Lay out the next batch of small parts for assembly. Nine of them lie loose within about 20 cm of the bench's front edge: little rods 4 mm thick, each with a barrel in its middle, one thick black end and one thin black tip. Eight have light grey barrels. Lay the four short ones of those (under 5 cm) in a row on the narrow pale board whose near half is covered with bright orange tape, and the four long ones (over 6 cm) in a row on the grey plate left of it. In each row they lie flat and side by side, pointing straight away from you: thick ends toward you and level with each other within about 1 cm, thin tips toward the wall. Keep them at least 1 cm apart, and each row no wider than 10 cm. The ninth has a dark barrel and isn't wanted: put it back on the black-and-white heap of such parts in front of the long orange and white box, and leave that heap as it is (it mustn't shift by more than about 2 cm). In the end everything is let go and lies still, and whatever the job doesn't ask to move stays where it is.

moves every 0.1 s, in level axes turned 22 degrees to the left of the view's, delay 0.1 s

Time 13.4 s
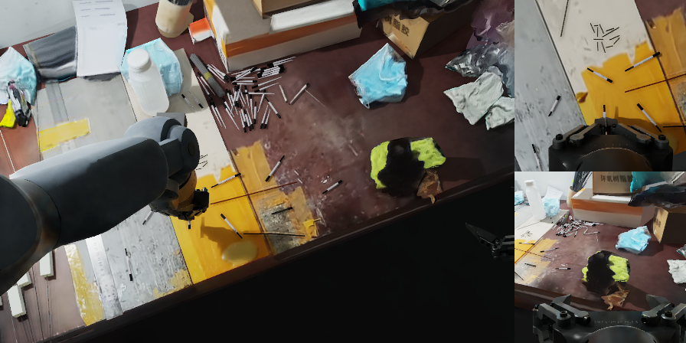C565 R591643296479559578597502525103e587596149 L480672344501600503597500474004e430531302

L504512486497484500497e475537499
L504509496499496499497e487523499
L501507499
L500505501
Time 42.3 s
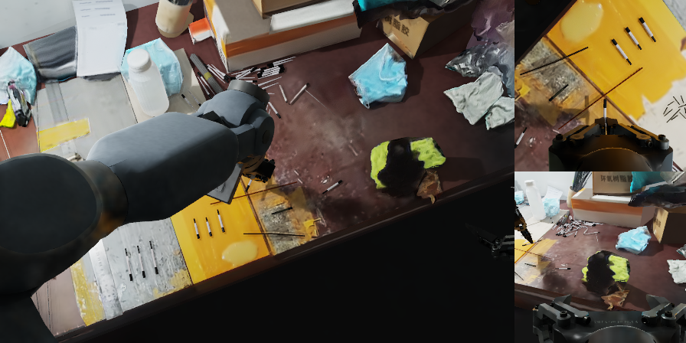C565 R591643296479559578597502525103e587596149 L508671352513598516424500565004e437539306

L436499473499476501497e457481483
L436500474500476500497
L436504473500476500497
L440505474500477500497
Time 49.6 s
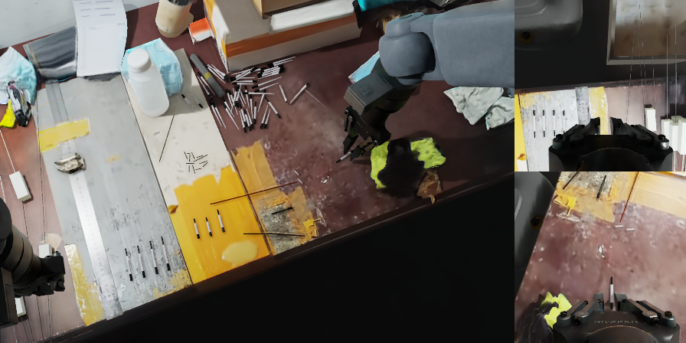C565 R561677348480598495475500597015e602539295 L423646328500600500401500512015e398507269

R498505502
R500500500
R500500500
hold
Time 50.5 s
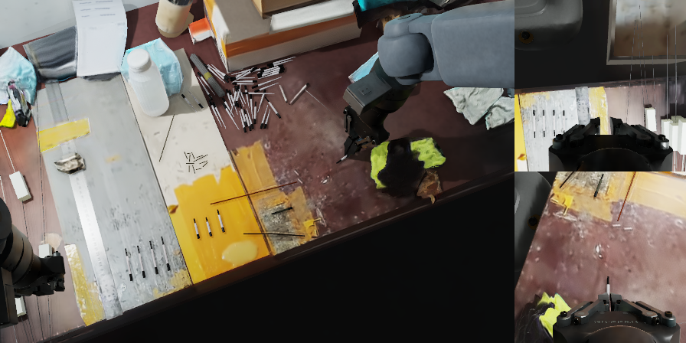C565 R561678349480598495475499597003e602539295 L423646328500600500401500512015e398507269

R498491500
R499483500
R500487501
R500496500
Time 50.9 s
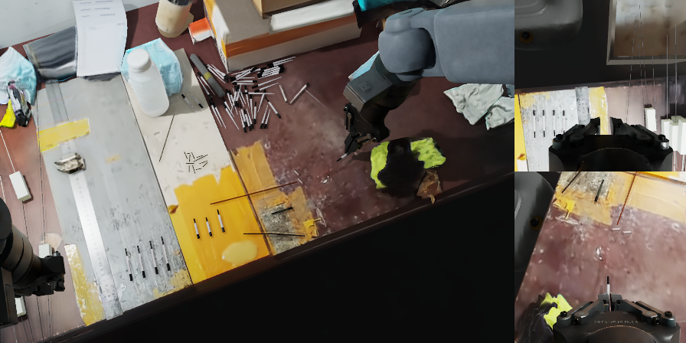C565 R561674349480598496475499597003e603537294 L423646328500600500401500512015e398507269

R499500499
hold
R494496499499505499497
R488492498499510498497
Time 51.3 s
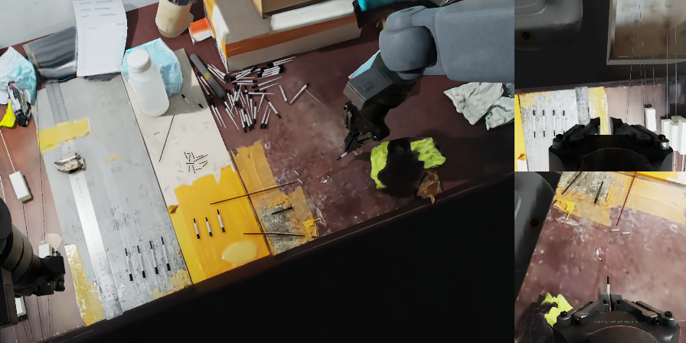C565 R561674349481598495479500598003e603536294 L423646328500600500401500512015e398507269

R471490497499520498497
R459491495499531498497
R448493490498538498497
R443495489498542498497
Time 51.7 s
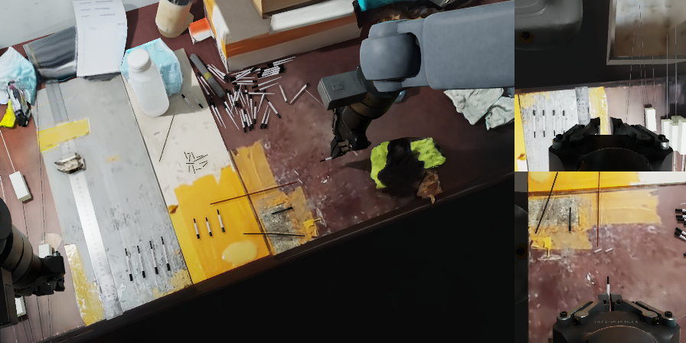C565 R547670349485599502525501597003e601536295 L423646328500600500401500512015e398507269

R439498487499543499497
R440500486499544500497e470502515
R441499488500548500497e462502517
R437500486500554500497e459510518
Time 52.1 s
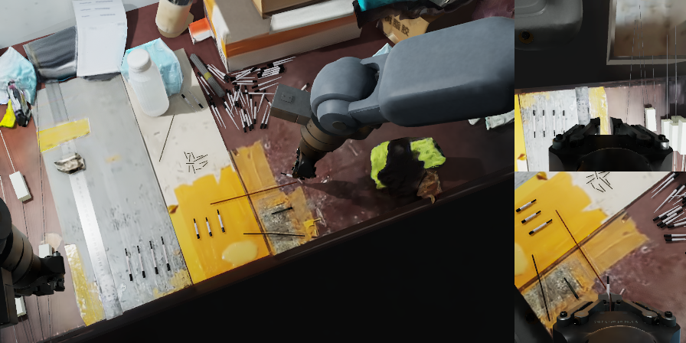C565 R526670347487599511573502569003e594540299 L423646328500600500401500512015e398507269

R435503482500558501497e460525518
R435506478499560502497e461539517
R447509477498548502497e469544512
R459510483499528503497
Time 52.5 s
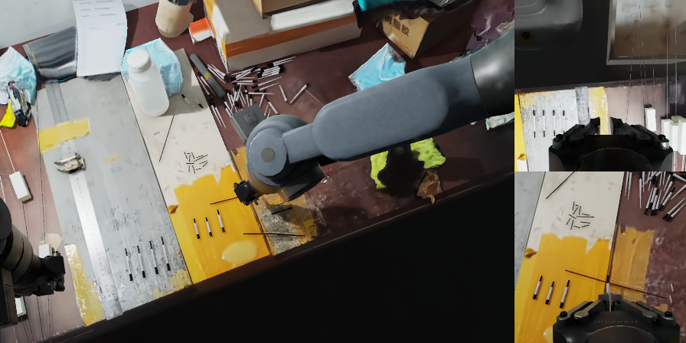C565 R503672341495598519600505504003e583549304 L423646328500600500401500512015e398507269

R482508498501515502497
R490507500501505501497e502527498
R498507501e509530496
R498508498
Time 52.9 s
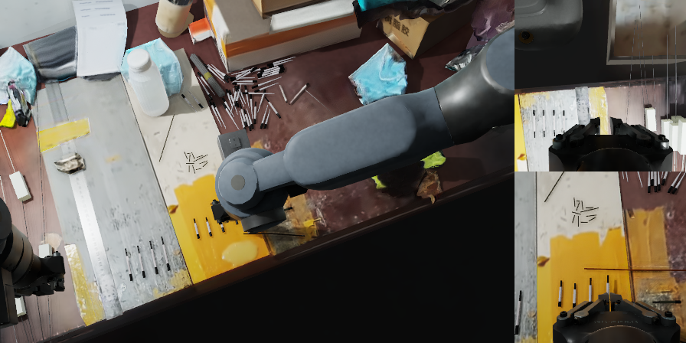C565 R498675340496598521599506490003e579560305 L423646328500600500401500512015e398507269

R499504501
R499502502e506517496
R498500501500500501514e508520495
R499500499499501501513
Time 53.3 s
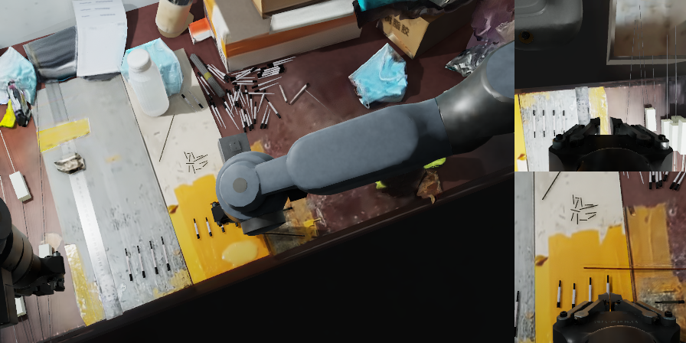C565 R498677340496598521599506490005e581566304 L423646328500600500401500512015e398507269

R499498501500501501510
hold
hold
hold
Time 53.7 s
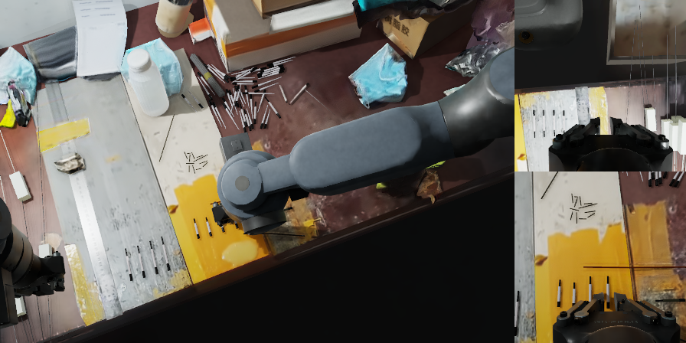C565 R498676340495598521599507489015e582567303 L423646328500600500401500512015e398507269

hold
R500494501
R500488500500499500500
R504485500500491499500
R507487498499483499500e516493496
R515491497500471500500e525488493
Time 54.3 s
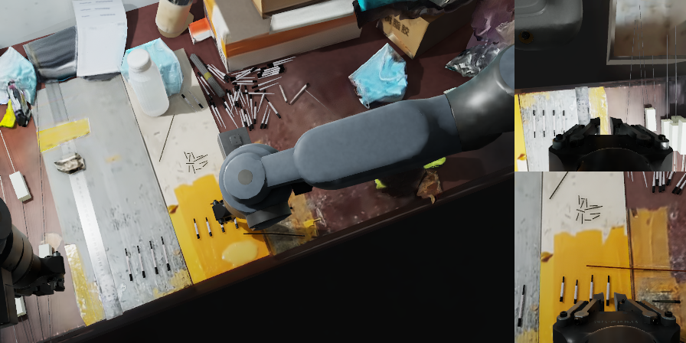C565 R500671340494598519600506502015e586564302 L423646328500600500401500512015e398507269

R518494494499461501500
R525497493501455500500
R526499493503452501500e523465492
R528503490503451502500e515456494
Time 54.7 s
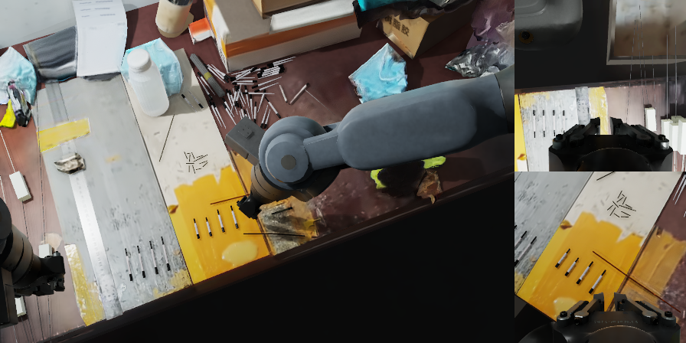C565 R506670338480597513578508562015e596556299 L423646328500600500401500512015e398507269

R530503492505449502500
R533507491506451502500e507464494
R533510490507453503500e502467496
R528509494506468501500
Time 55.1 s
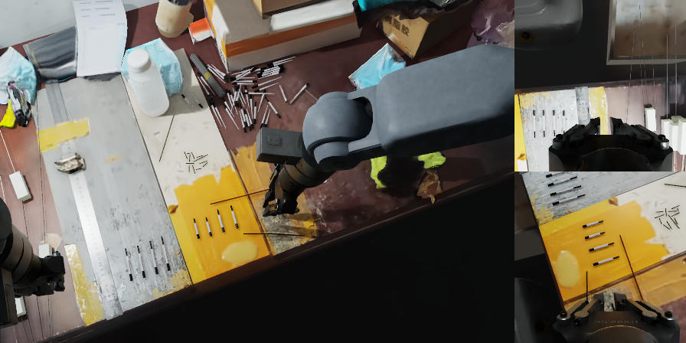C565 R514672334467594505520502598015e600545297 L423646328500600500401500512015e398507269

R518507498503485500500
R504502499501493501500
R503501502
R502500502
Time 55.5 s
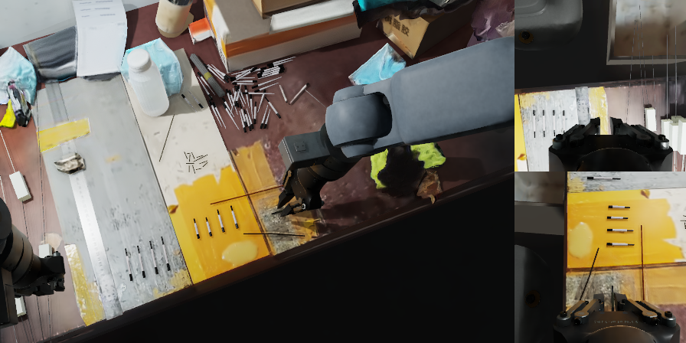C565 R518673334466594502507500600015e600541296 L423646328500600500401500512015e398507269

R502500501
R502500501
R502500501
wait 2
R502501502
R504503503
R504507503500501500500
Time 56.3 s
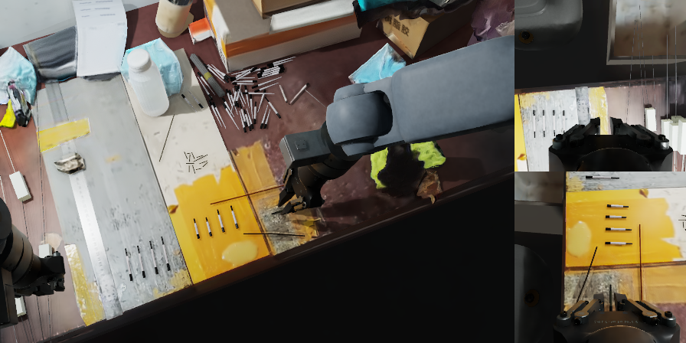C565 R519673335466594503507500600015e600541296 L423646328500600500401500512015e398507269

R504510501
R502511500
R501510500
R500508500
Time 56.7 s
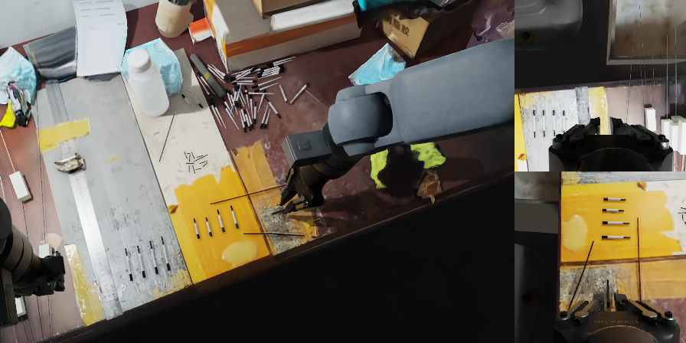C565 R520677335466594503508500600015e600543297 L423646328500600500401500512015e398507269

R499505500
R499503500500500500485
R500503498500500499485
R499501497500500499492
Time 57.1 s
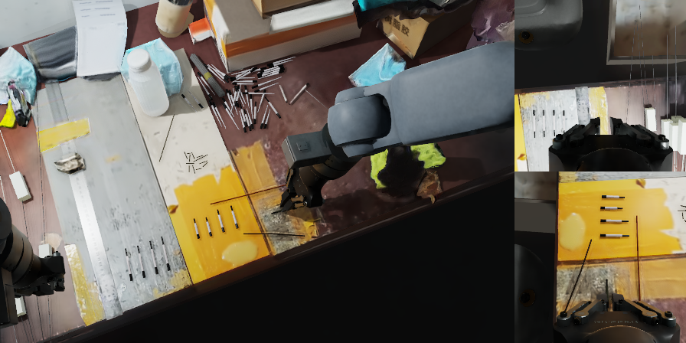C565 R520678336466594503508500600003e600543297 L423646328500600500401500512015e398507269

R499499498
R499491498
R499483498
R499487499
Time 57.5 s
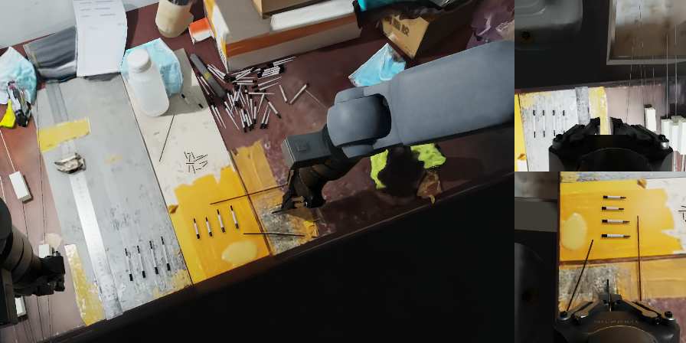C565 R521675335467594503508499600003e600542297 L423646328500600500401500512015e398507269

R498495499
R498500498
R499500498
hold
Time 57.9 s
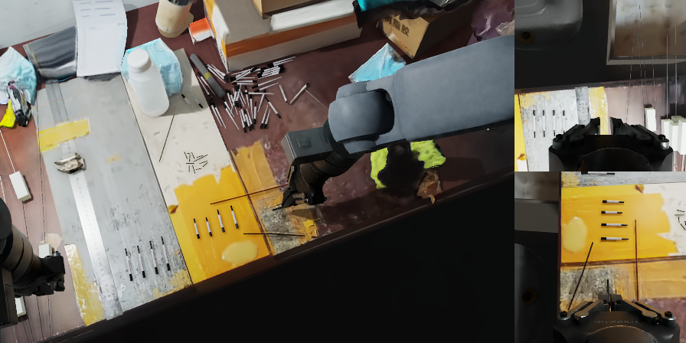C565 R520674335467594503508499600003e601540296 L423646328500600500401500512015e398507269

R502492506499503500497
R504484514499507499497
R510481534500515498497
R515484546500521497497
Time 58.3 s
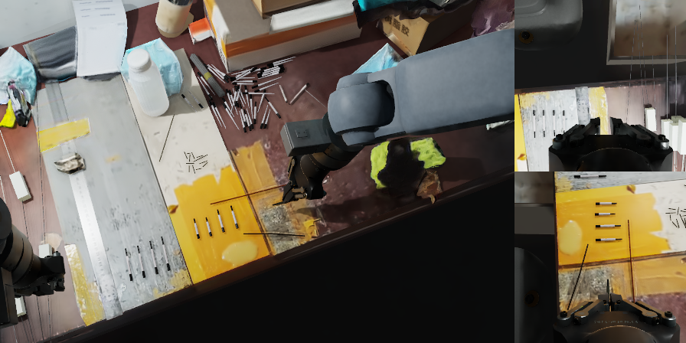C565 R522669340469595504520502598003e600539296 L423646328500600500401500512015e398507269

R521488559500527496497e489495505
R522490565500530497497e482497509
R525494569502530497497
R527499569502531497497
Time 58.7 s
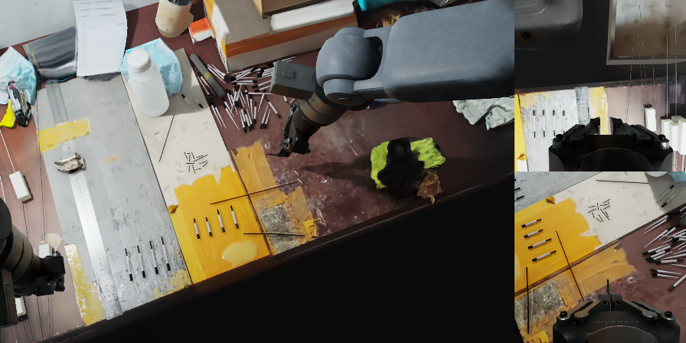C565 R531665365477596516559501581003e595539298 L423646328500600500401500512015e398507269

R524501566502531499497e476515512
R523500568503531500497e471515513
R527503568504530499497
R526507565504530500497
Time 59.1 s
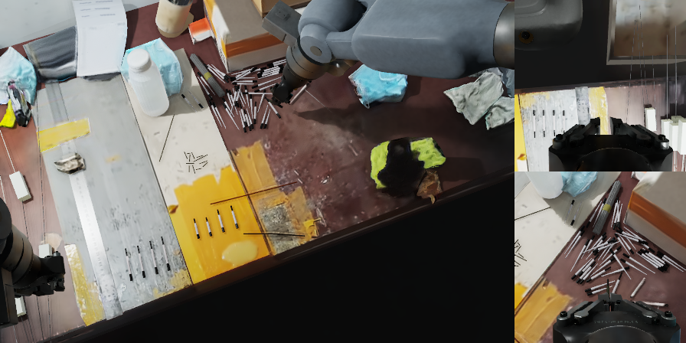C565 R540666391487596526588499547003e586547303 L423646328500600500401500512015e398507269

R520509552504524501497
R519509542504518500497
R514512524503510500497
R508512512502504499497
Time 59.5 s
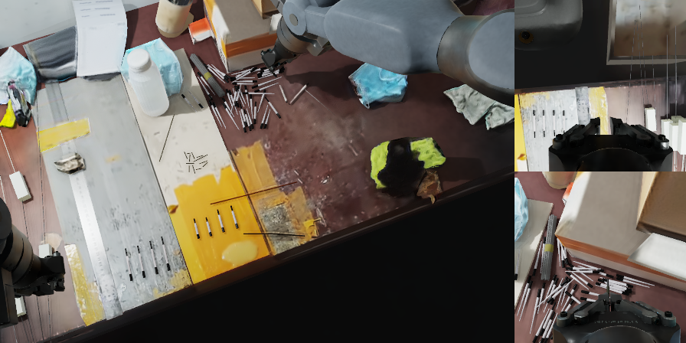C565 R545670407492594533598500522003e576556306 L423646328500600500401500512015e398507269

R504512504
R501511502
R501507501
R502505501
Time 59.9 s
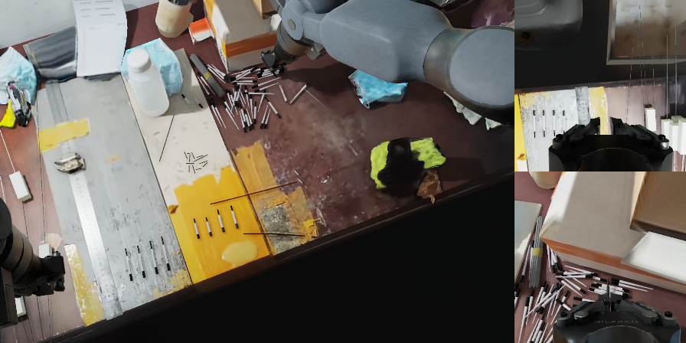C565 R546675408493594533598501520003e573560306 L423646328500600500401500512015e398507269

R501502501501500499514
R500501501501500499509
R499500500500499500506
hold
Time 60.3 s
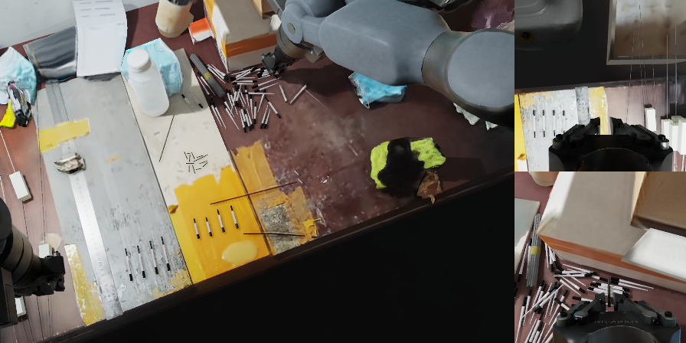C565 R546676408493594533598501520012e573561306 L423646328500600500401500512015e398507269

R502499501
R502500501
hold
hold
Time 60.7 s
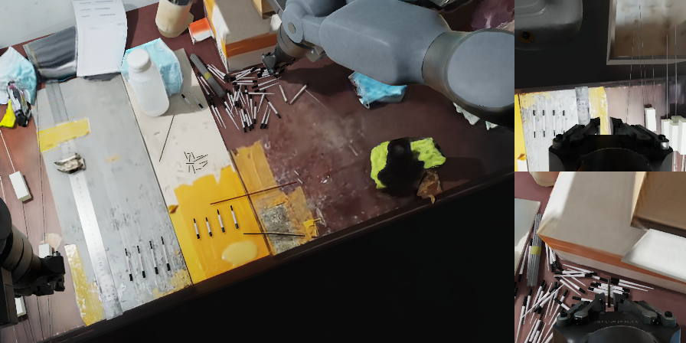C565 R546675408493594533598500520012e573560306 L423646328500600500401500512015e398507269

R499482500
R499464499
R500456492500500500500
R500461480498500500500
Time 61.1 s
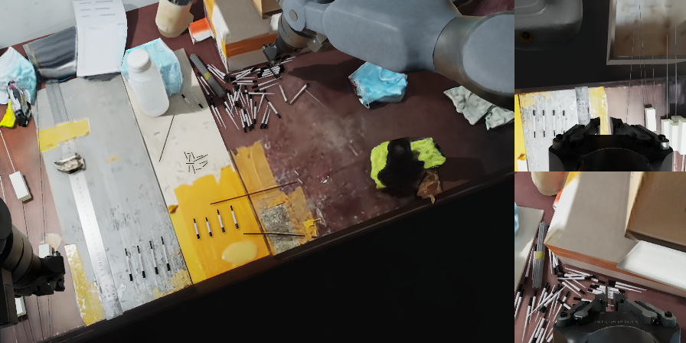C565 R548664407495594534598499520012e578551305 L423646328500600500401500512015e398507269

R498469460496499501528
R498471448496499500528
R498477438496499500519e530451480
R495480433495498500505e525454478
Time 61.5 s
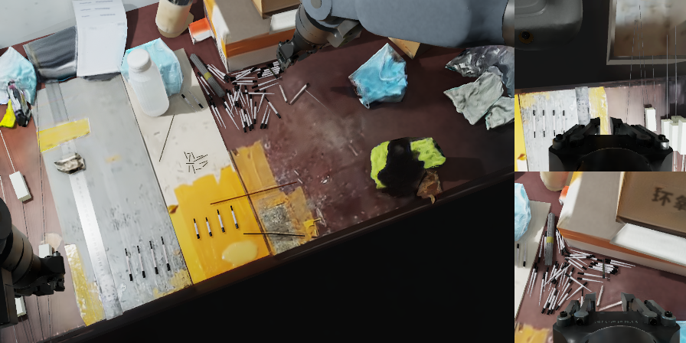C565 R548651389494595530598500519038e591534299 L423646328500600500401500512015e398507269

R502489438495498499500
R501495446496499500500
R500499461497499500500
R499500475
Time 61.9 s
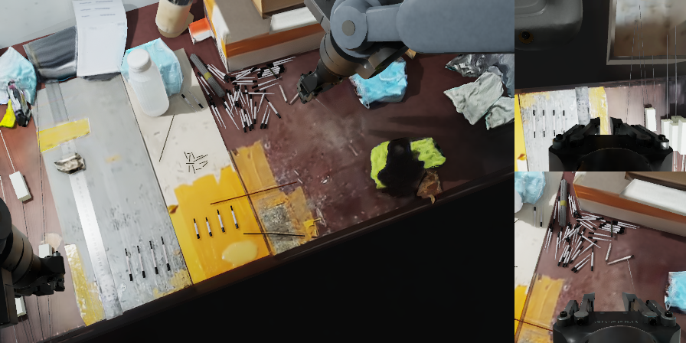C565 R549648368495597524598500520039e598523293 L423646328500600500401500512015e398507269

R500500489
R501501495e498496500
Re496496501
hold
